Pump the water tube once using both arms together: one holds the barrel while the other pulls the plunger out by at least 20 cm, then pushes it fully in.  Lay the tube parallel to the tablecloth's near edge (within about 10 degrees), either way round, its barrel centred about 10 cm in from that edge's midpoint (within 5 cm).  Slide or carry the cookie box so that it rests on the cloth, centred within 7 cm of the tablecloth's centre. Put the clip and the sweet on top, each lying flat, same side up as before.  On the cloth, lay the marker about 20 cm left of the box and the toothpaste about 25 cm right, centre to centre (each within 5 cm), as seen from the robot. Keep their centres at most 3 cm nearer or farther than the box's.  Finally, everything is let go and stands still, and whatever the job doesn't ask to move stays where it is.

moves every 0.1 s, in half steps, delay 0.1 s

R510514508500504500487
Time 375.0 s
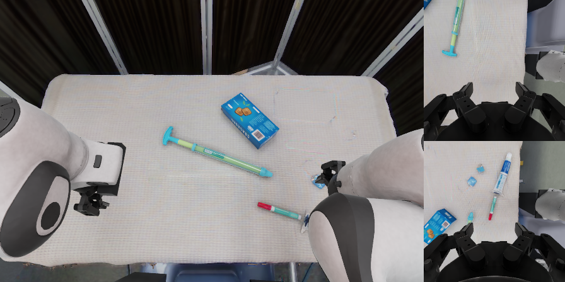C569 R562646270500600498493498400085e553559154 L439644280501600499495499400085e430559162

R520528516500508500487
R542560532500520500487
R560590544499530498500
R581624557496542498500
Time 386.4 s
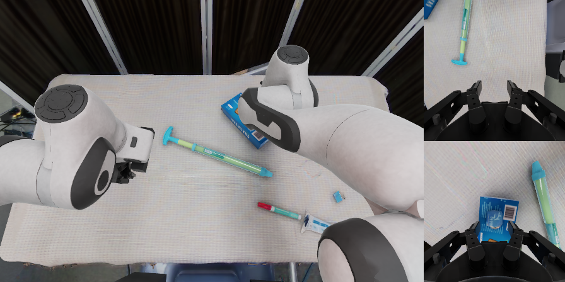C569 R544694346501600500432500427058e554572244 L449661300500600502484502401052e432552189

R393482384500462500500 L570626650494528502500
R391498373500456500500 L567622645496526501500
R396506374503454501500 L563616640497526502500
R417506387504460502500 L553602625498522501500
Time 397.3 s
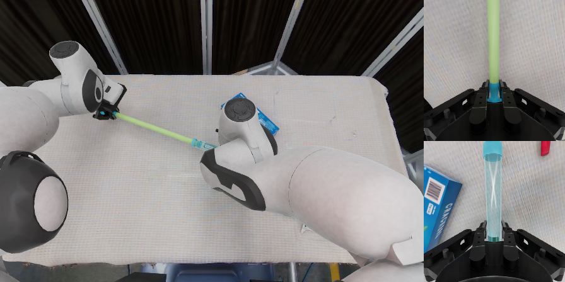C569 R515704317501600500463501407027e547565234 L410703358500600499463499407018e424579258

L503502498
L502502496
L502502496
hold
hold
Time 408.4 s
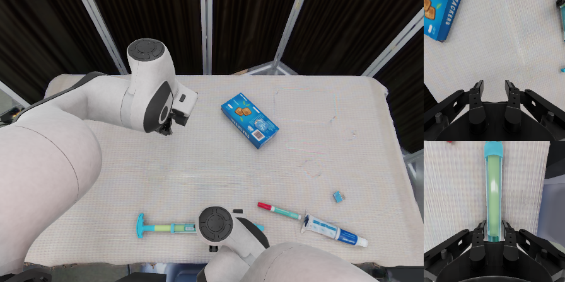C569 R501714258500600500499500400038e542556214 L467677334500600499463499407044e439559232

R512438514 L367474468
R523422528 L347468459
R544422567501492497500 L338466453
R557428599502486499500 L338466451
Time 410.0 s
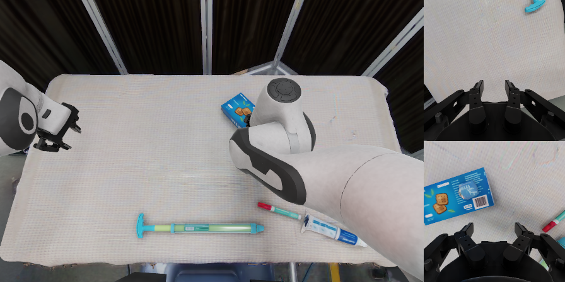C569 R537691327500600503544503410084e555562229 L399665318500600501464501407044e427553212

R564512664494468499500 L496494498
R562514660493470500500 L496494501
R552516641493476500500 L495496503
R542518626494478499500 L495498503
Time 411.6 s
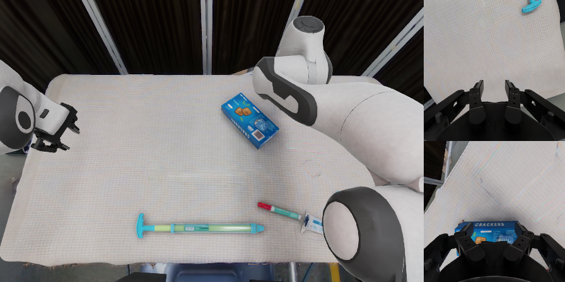C569 R554691365500600500564500423084e562583254 L398664317500600500463500407044e427553212

R504498502
R504496499
R503496498
hold
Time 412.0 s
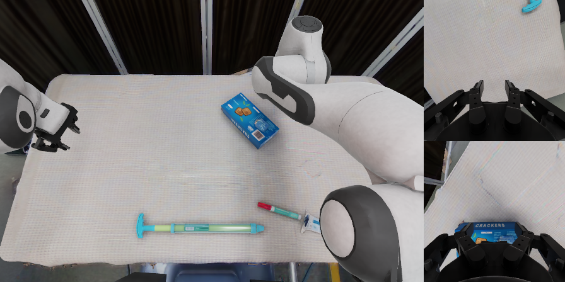C569 R554691366501600500564500423084e562584254 L398665318500600499463499407044e427553213

R499498496
R498498497
R498498497
R498498497
R499498496
R499514496
R499530496
R499562496
R499590498
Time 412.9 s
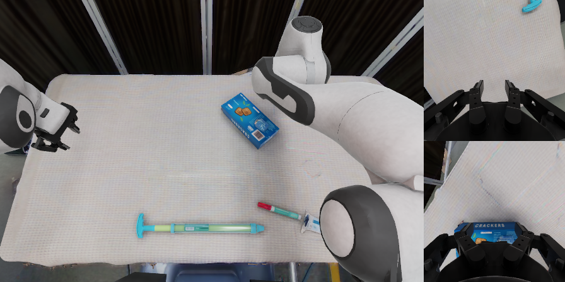C569 R554692365501600500564499423084e562584255 L398664318500600499463500407044e427553213

R499604503
R501606504
R498590504
R496572505
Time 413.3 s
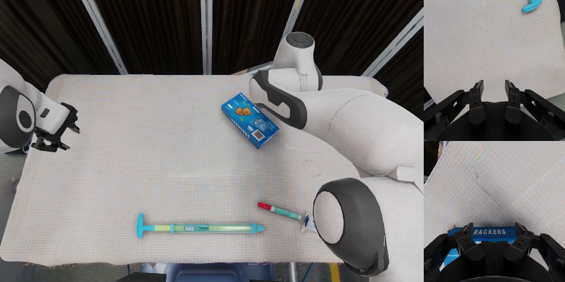C569 R554705364500600498565499424084e562589258 L398664318500600499463500407044e427553213

R488546500
R483528497
R482514495
R483506492
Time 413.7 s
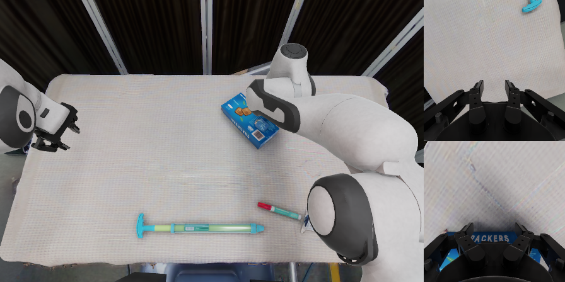C569 R552712364500600498565499424084e561593260 L398664318500600499463500407044e427553213

R476504482504502499500
R470502472504500499500
R453500454504496499500
R438496438504494499500
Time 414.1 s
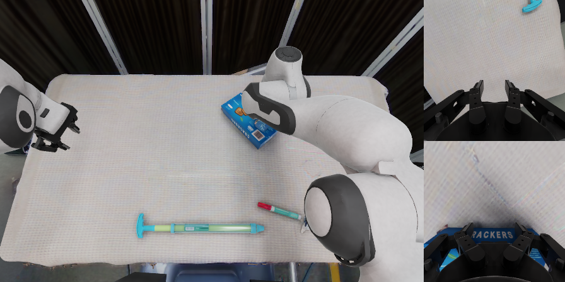C569 R548714362500600499567499426084e560592260 L398664318500600499463500407044e427553213

R425492422502492499500
R417490411502492499500
R417488406503490501500
R420490404503490501500
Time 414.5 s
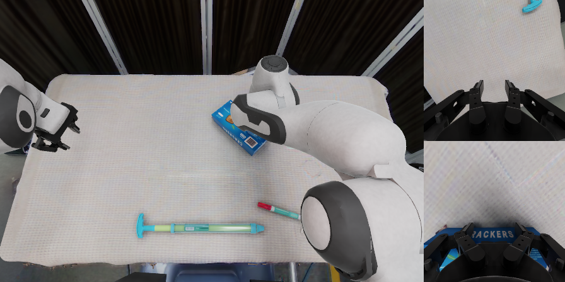C569 R538714354500600499571499430084e556587257 L398664318500600499463500407044e427553213

R425490403503490501500
R429490403503492501500
R436490410503492501500
R444490415504492499500
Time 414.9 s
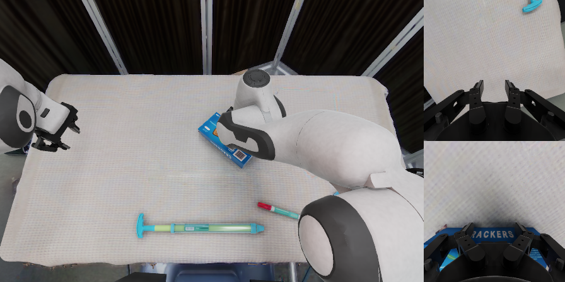C569 R526714343500600499576499436084e553582253 L398664318500600500463500407044e427553213

R456490429504496499500
R468490440503498501500
R483490459
R492490474
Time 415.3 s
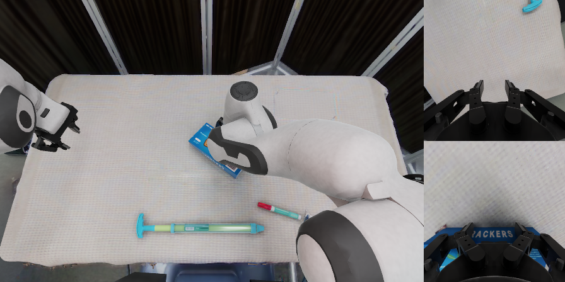C569 R519714334501600499580499439084e550578249 L398664318500600500463500407044e427553213

R499492484
R500494488506504501500
R500494488506504501500
R500494488
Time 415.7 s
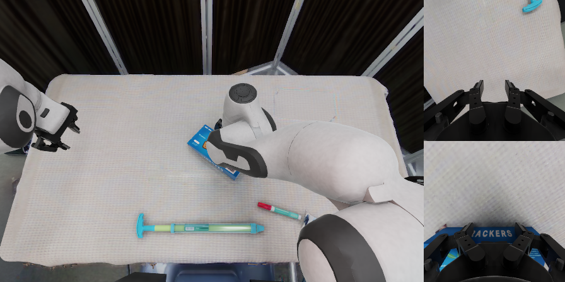C569 R518714332500600499580499440084e550577248 L398664318500600500463500407044e427553213

R501494490
R501496494
hold
hold
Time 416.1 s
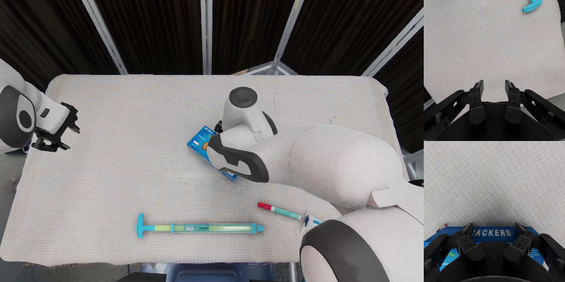C569 R518713331500600501579500438084e550575247 L398664318500600500463500407044e427553213

R501502504
R501502504
R501502504
R501502504
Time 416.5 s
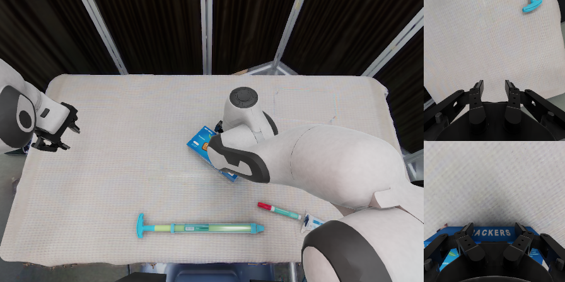C569 R518713331500600501579500438084e551575247 L398664318500600500463500407044e427553213

R499502503
R498502504
R498502504
R498502504
R506492513
R515480523
R516450525
R515424523
R522412500
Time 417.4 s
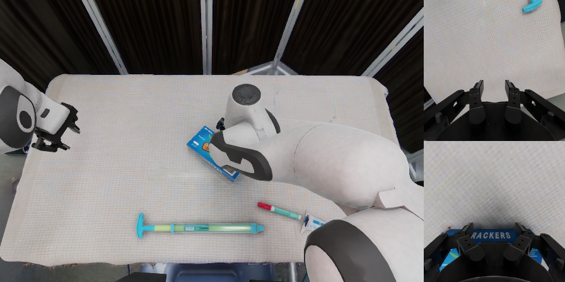C569 R520710333500600502578501438084e552574246 L398665318500600500463500407044e427553213

R529408479496500501500
R556424439496512501484
R579442405494526502484
R603462373493540504484
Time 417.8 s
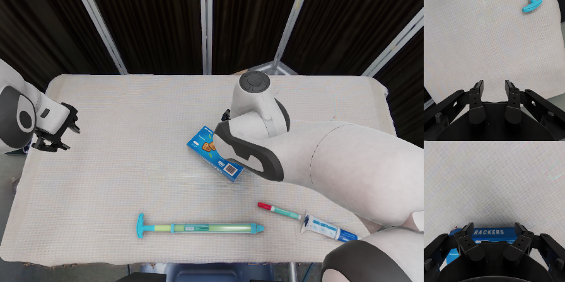C569 R525699334502600503577501436077e554569240 L398665318500600500463500407044e427553213

R616474357495550503500
R623480352498558504500
R623482352501564504500
R621482353502568503500
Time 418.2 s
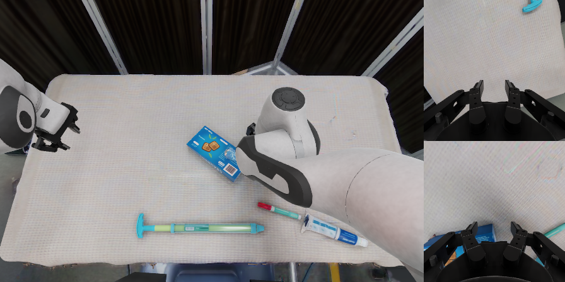C569 R543696316502600499560498420068e557560227 L398665318500600500463500407044e427553213

R619482357502570503500
R616482359504572502500
R614482363505572504500
R613482366505572504500
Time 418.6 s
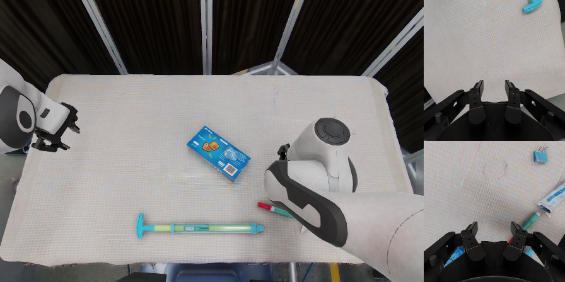C569 R563696297502600498530498405068e558555212 L398664318500600500463500407044e427553213

R613482366505572504500
R612480369505570504500
R611482370505568504500
R605482379507562503500
